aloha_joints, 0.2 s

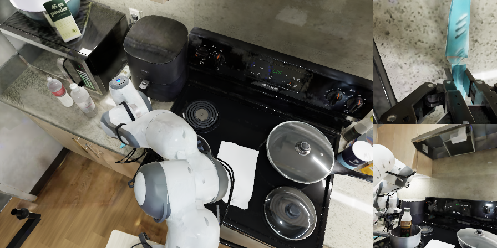R joints -1 45 39 -96 -34 127 75, 568 357 36, -2 -1 -100, 37 93 -2, 19. Camera 148 8 1036, 45 12 -89, 26 -97 0
[-0.014, 0.793, 0.679, -1.670, -0.598, 2.225, 1.301, 0.21]

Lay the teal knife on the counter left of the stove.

[-0.002, 0.823, 0.665, -1.633, -0.608, 2.246, 1.303, 0.00]
